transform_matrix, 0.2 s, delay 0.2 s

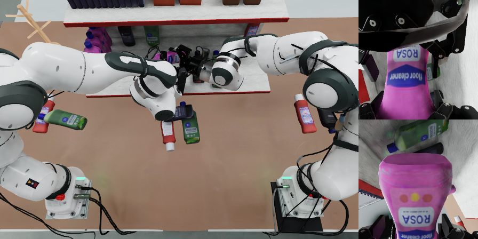R 540 65 219, 44 89 -8, -36 10 -93, 88. L 528 95 220, 94 7 -34, -35 15 -92, 77. Camera -94 15 1044, 36 0 -93, 0 -100 0
right matrix: 0.821 -0.359 0.443 0.540 -0.440 0.095 0.893 0.065 -0.363 -0.928 -0.080 0.219; gripper: 0.088
left matrix: 0.015 -0.351 0.936 0.528 -0.987 0.146 0.070 0.095 -0.162 -0.925 -0.344 0.220; gripper: 0.077

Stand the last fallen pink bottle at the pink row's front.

right matrix: 0.851 -0.359 0.384 0.502 -0.413 -0.005 0.911 -0.008 -0.326 -0.933 -0.152 0.228
left matrix: -0.139 -0.321 0.937 0.524 -0.897 0.441 0.018 0.161 -0.419 -0.838 -0.349 0.215; gripper: 0.038
